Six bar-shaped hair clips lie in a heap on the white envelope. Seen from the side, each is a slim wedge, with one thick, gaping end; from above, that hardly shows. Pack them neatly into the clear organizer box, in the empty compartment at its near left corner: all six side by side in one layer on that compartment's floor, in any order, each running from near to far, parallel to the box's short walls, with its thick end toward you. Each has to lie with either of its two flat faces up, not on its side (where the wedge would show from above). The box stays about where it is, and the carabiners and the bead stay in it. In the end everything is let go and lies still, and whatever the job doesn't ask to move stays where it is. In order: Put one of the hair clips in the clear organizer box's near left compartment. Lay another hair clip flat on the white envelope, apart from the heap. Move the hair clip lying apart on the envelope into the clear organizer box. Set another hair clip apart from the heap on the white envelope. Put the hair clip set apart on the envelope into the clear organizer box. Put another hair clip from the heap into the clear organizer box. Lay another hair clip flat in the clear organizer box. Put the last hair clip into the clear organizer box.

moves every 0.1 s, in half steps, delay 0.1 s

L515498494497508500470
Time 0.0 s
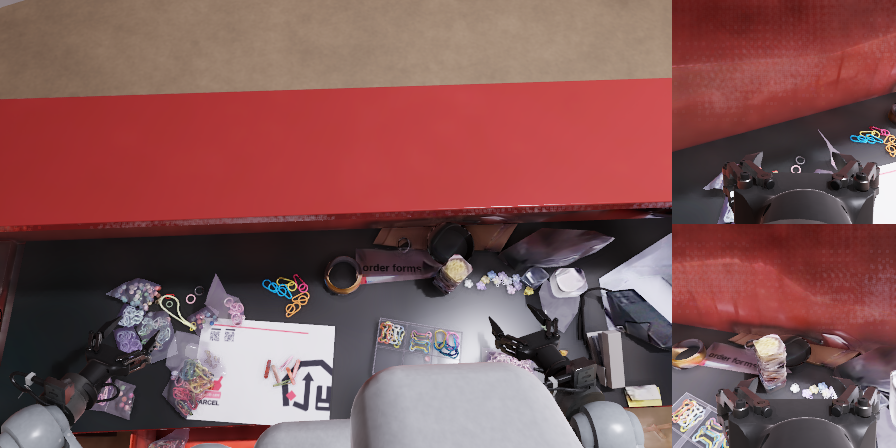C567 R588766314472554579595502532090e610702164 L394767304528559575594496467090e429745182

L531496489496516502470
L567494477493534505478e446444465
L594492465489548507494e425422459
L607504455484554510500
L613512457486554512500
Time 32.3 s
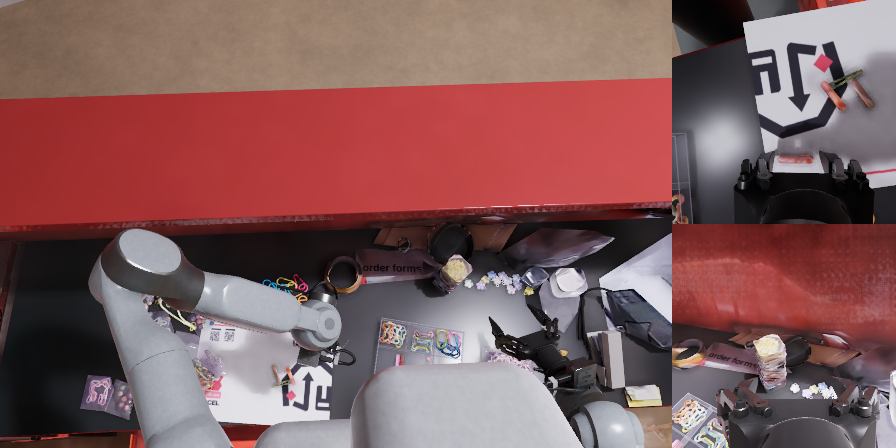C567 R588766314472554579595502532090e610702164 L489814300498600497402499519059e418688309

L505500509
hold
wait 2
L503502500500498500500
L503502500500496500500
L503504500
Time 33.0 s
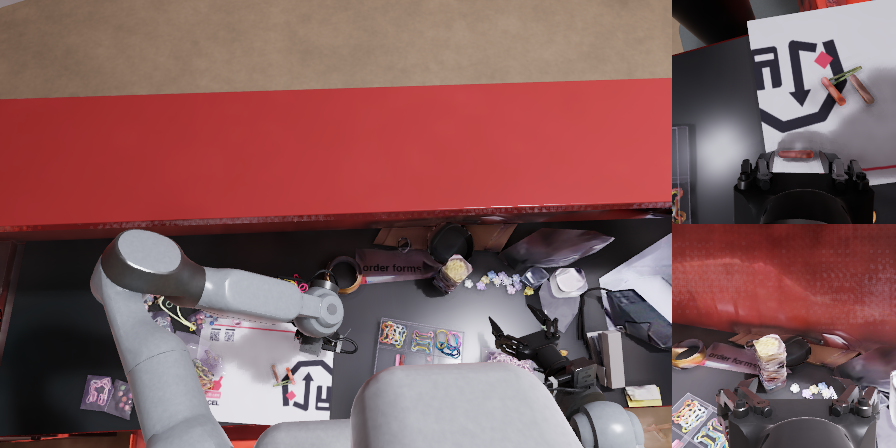C567 R588766314472554579595502532090e610702164 L490814301498600493402499517059e418689309

L503504500500496500500
L502504501
hold
L502500501502500501476
L503500500502500501476
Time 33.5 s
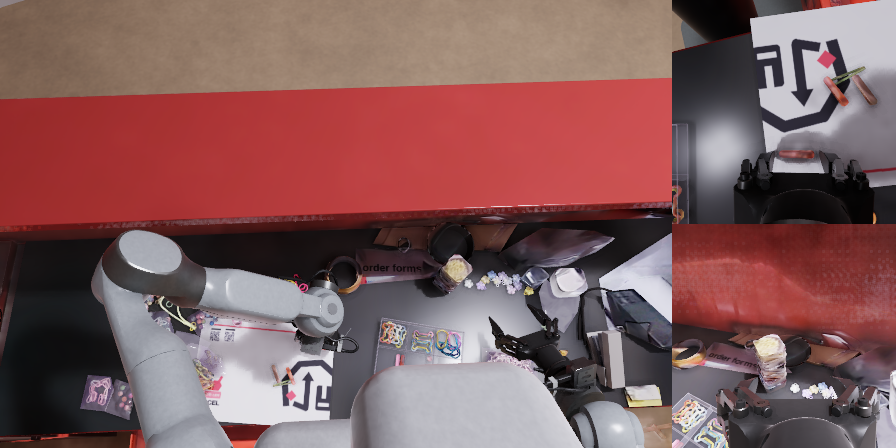C567 R588766314472554579595502532090e610702164 L490814301498600493401499516056e418690309

L501500498500500500483
L498502499500500500493
L498502499500500500493
L498500499500500500493
L498484499
L498466499
L517446498498484499490
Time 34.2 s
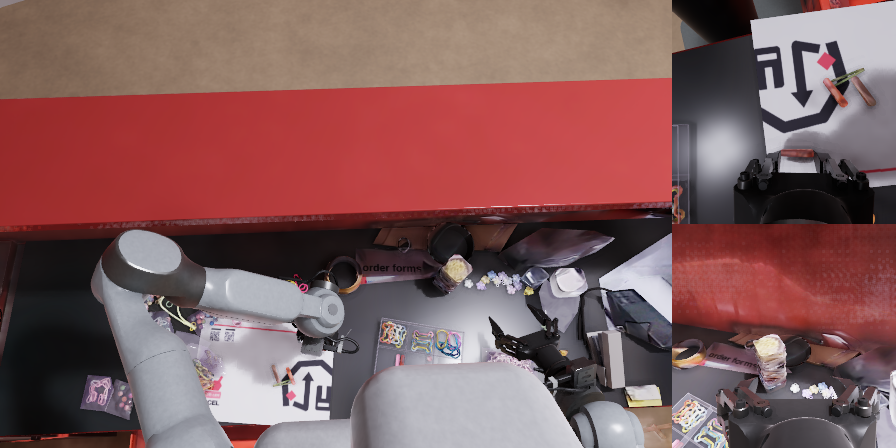C567 R588766314472554579595502532090e610702164 L490813301497600493401498515043e418689309

L534436496497470500490
L559454493496448499490
L577478490494432498504e508556496
L581492485492426497500e506576492
L582494483492424494490
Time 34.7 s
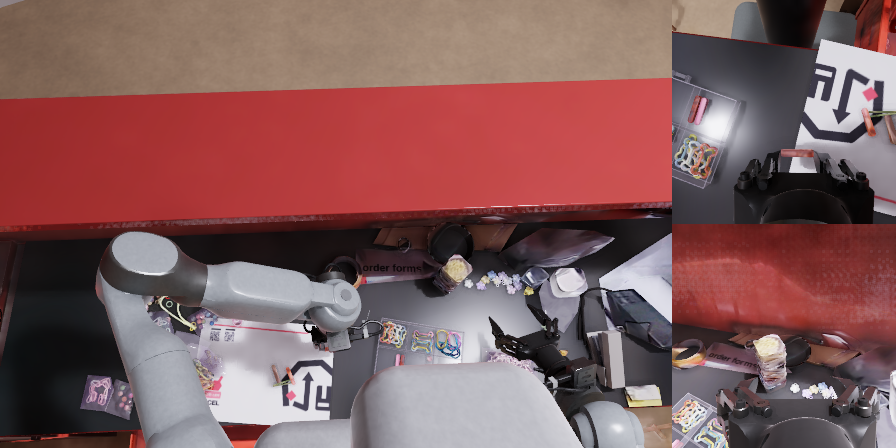C567 R588766314472554579595502532090e610702164 L501803299501599489404498472043e419692309

L581496488492424494490
L581498488491426493490
L580502486493426492504
L581504485495424491500e611358572
L564510500500420497490e628348571
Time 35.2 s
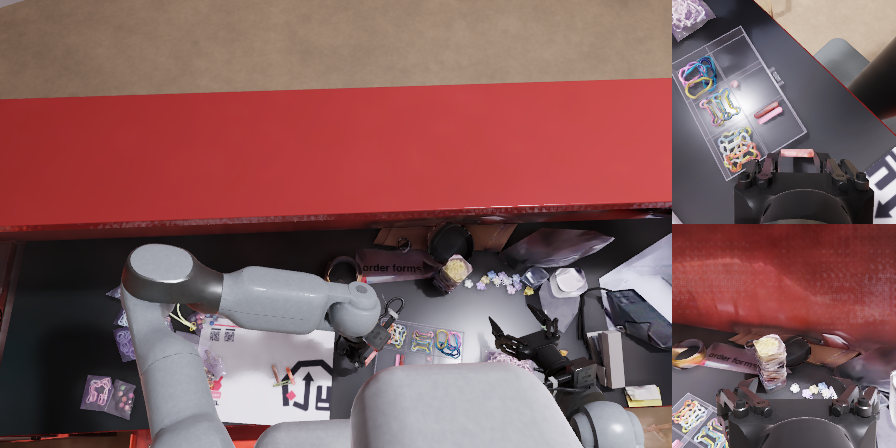C567 R588766314472554579595502532090e610702164 L521802294518597484440498420043e425702309

L560518504502408501490e620394549
L541526509505420504490e593442530
L523532513505438507490e570476517
L504524508505466507490e539492508
L498510503503492502490
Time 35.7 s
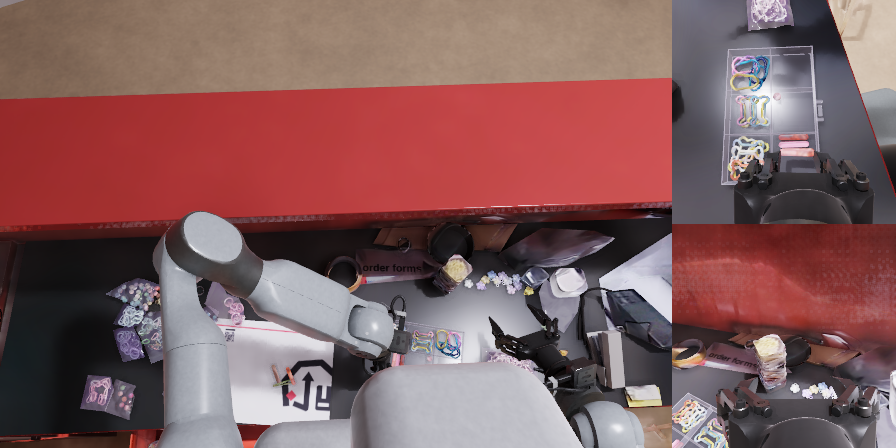C567 R588766314472554579595502532090e610702164 L532806293525597494485498401043e442687317

hold
L500500500500500500504
hold
L500500500500500500490
L502510501
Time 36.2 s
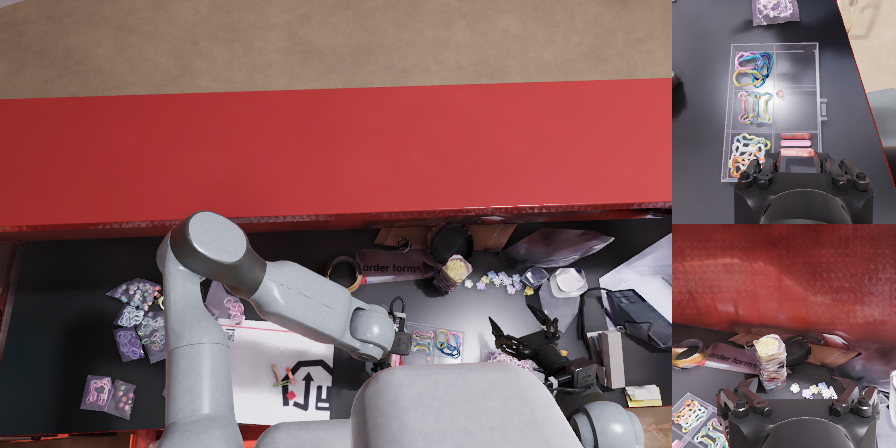C567 R588766314472554579595502532090e610702164 L531806293525597496487499401043e444687317

L503522502
L503528502e529494505
L502528501e532490505
L498522506500500500504
L498520506
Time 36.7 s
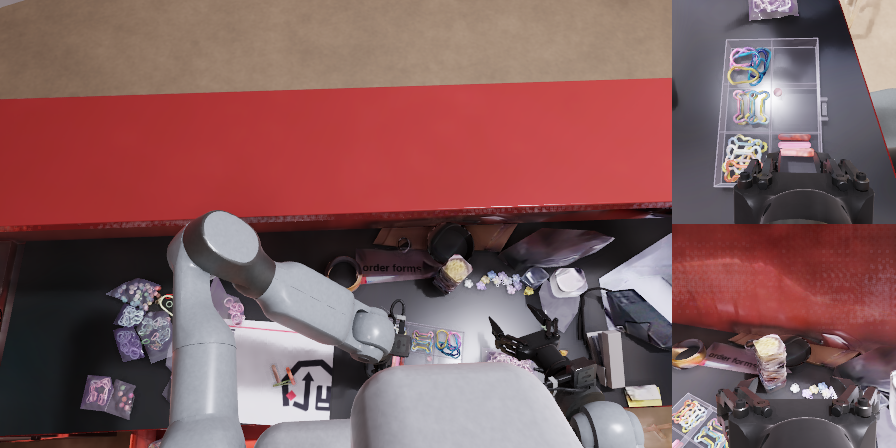C567 R588766314472554579595502532090e610702164 L532811292525597495487499401043e448687318

L503514502500500500490
L506508499
L506502499500500500514e516494502
L503502502500500500507e513492503
L501500506
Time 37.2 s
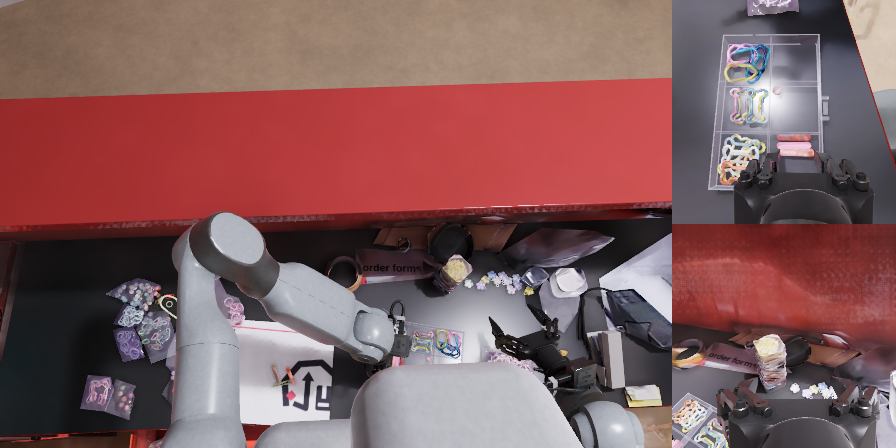C567 R588766314472554579595502532090e610702164 L533814292525597494487498401047e449688318

L499500504
hold
hold
L502482501
L502464501
L486450499502520501510
